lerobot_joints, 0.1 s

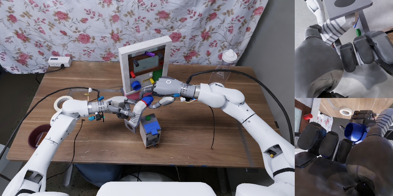R joints -19 -54 -43 -99 -13 44 15, 464 11 293, -9 61 -79, -61 -66 -44, 38, tips -41 -144 234, -39 -194 236, -13 -144 135, 8 -147 132, 29 -154 129. L joints 44 42 17 -96 -38 9 -59, 418 56 269, -67 -75 1, 65 -59 -48, 38, tips -62 142 225, -62 191 226, -25 147 126, -5 153 128, 13 161 121. Camera -9 17 968, 59 -1 -81, 1 -100 2
{"right_j1.pos": -18.5, "right_j2.pos": -54.5, "right_j3.pos": -42.5, "right_j4.pos": -99.2, "right_j5.pos": -13.5, "right_j6.pos": 44.0, "right_j7.pos": 15.2, "right_grip.pos": 41, "right_thumb_x.pos": -41.2, "right_thumb_y.pos": -144.2, "right_thumb_z.pos": 233.8, "right_index_x.pos": -38.9, "right_index_y.pos": -194.3, "right_index_z.pos": 235.8, "right_middle_x.pos": -12.7, "right_middle_y.pos": -143.5, "right_middle_z.pos": 134.6, "right_ring_x.pos": 7.8, "right_ring_y.pos": -147.0, "right_ring_z.pos": 131.7, "right_little_x.pos": 28.6, "right_little_y.pos": -153.7, "right_little_z.pos": 128.9, "left_j1.pos": 44.4, "left_j2.pos": 41.6, "left_j3.pos": 17.0, "left_j4.pos": -95.8, "left_j5.pos": -38.2, "left_j6.pos": 8.6, "left_j7.pos": -58.8, "left_grip.pos": 40, "left_thumb_x.pos": -61.7, "left_thumb_y.pos": 142.1, "left_thumb_z.pos": 225.4, "left_index_x.pos": -62.2, "left_index_y.pos": 190.9, "left_index_z.pos": 226.2, "left_middle_x.pos": -24.9, "left_middle_y.pos": 147.3, "left_middle_z.pos": 126.0, "left_ring_x.pos": -5.1, "left_ring_y.pos": 153.5, "left_ring_z.pos": 128.1, "left_little_x.pos": 12.8, "left_little_y.pos": 160.8, "left_little_z.pos": 120.5}

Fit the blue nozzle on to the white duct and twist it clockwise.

{"right_j1.pos": -11.7, "right_j2.pos": -54.4, "right_j3.pos": -46.5, "right_j4.pos": -101.2, "right_j5.pos": -4.6, "right_j6.pos": 37.8, "right_j7.pos": 29.6, "right_grip.pos": 0, "right_thumb_x.pos": -41.4, "right_thumb_y.pos": -143.7, "right_thumb_z.pos": 233.9, "right_index_x.pos": -38.8, "right_index_y.pos": -194.1, "right_index_z.pos": 235.8, "right_middle_x.pos": -12.7, "right_middle_y.pos": -143.6, "right_middle_z.pos": 134.5, "right_ring_x.pos": 7.8, "right_ring_y.pos": -147.0, "right_ring_z.pos": 131.7, "right_little_x.pos": 28.6, "right_little_y.pos": -153.7, "right_little_z.pos": 128.9, "left_j1.pos": 44.3, "left_j2.pos": 41.6, "left_j3.pos": 16.9, "left_j4.pos": -95.7, "left_j5.pos": -38.2, "left_j6.pos": 8.8, "left_j7.pos": -58.6, "left_grip.pos": 0, "left_thumb_x.pos": -61.7, "left_thumb_y.pos": 141.9, "left_thumb_z.pos": 225.4, "left_index_x.pos": -62.3, "left_index_y.pos": 191.0, "left_index_z.pos": 226.2, "left_middle_x.pos": -24.9, "left_middle_y.pos": 147.3, "left_middle_z.pos": 126.0, "left_ring_x.pos": -5.1, "left_ring_y.pos": 153.5, "left_ring_z.pos": 128.1, "left_little_x.pos": 12.8, "left_little_y.pos": 160.8, "left_little_z.pos": 120.5}
